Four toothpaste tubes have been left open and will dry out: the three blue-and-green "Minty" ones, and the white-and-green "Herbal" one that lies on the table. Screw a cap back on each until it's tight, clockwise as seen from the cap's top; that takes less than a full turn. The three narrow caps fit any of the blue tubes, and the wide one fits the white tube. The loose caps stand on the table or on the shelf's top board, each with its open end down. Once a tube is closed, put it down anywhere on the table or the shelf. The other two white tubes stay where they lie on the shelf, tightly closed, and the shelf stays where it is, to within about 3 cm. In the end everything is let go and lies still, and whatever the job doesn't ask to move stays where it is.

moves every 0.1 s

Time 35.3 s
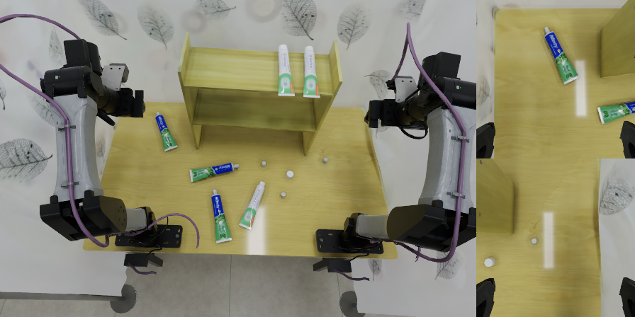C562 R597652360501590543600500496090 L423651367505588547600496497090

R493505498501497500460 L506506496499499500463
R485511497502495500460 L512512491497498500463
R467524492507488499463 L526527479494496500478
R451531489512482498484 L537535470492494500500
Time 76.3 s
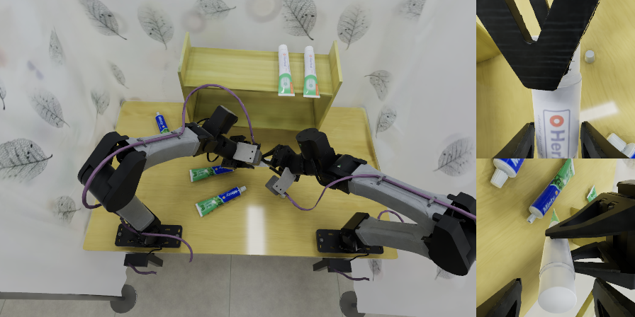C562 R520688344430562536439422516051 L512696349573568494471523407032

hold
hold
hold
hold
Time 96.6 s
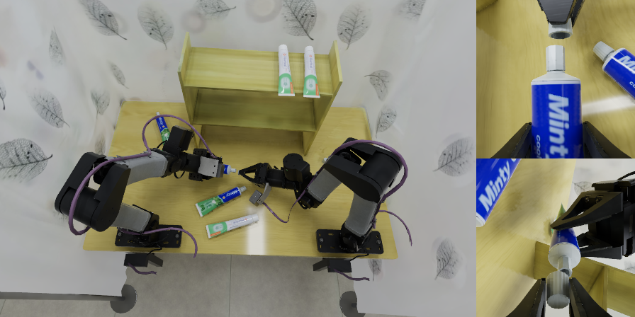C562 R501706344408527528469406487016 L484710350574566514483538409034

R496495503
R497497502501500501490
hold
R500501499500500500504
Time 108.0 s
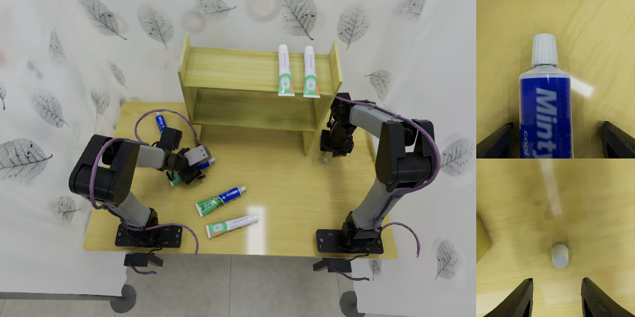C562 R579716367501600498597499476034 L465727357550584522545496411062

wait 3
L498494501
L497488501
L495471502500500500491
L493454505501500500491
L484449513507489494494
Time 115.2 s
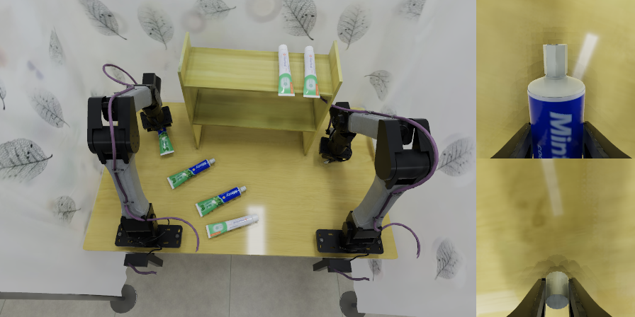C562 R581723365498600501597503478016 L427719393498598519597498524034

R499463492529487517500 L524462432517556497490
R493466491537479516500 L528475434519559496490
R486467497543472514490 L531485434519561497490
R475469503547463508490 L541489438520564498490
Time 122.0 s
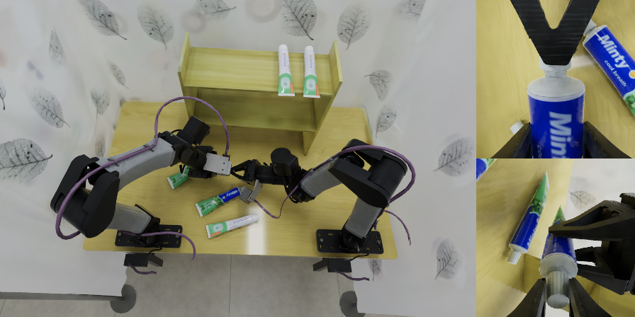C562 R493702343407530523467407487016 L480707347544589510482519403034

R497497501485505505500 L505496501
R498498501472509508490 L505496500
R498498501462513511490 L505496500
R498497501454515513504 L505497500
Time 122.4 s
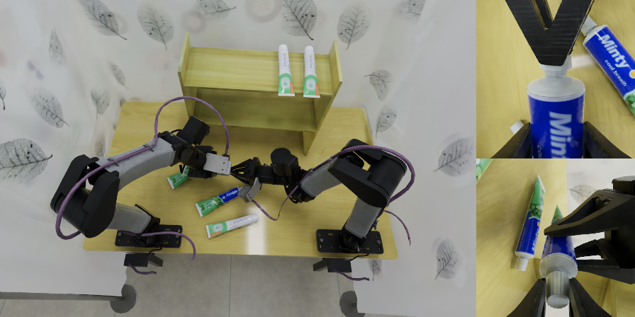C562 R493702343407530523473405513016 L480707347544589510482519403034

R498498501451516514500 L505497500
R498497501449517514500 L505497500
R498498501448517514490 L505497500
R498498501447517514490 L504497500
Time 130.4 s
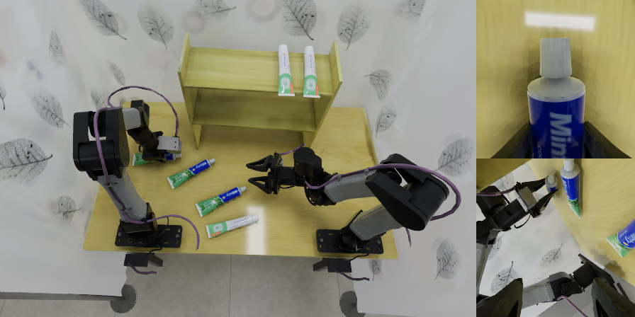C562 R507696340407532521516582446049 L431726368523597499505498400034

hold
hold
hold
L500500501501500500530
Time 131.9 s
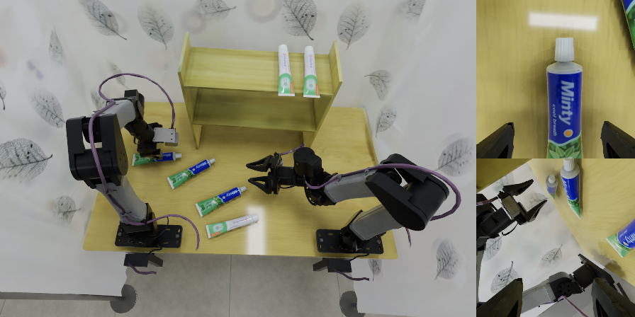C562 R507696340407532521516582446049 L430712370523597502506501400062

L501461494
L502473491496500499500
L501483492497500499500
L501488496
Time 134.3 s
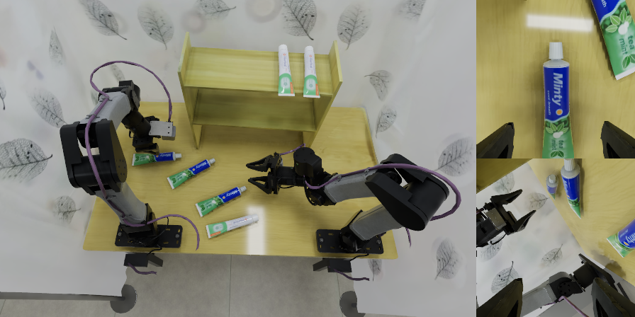C562 R507696340407531521516582446049 L431703368523597499506498400062

done
